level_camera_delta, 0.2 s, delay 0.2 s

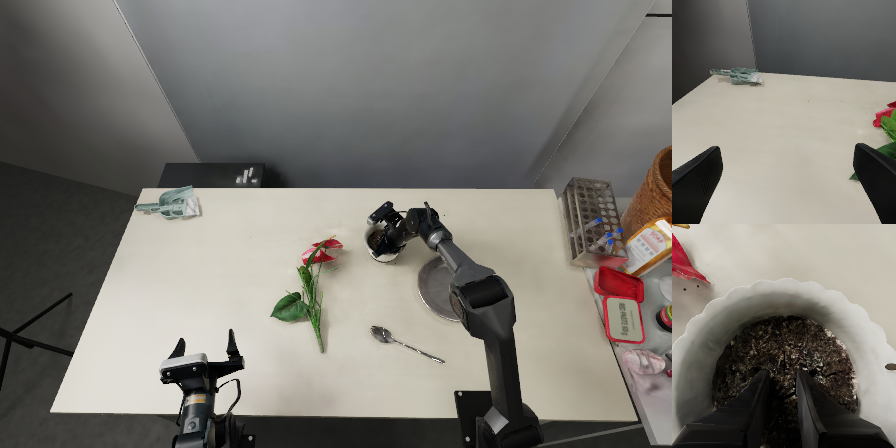R 127 943 575, -29 92 27, 73 2 69, 20. L -294 822 259, -16 27 95, 99 -2 17, 100. Camera 1001, -1 83 56, 100 2 0

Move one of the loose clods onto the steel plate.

R503501496501500500499 L500500500
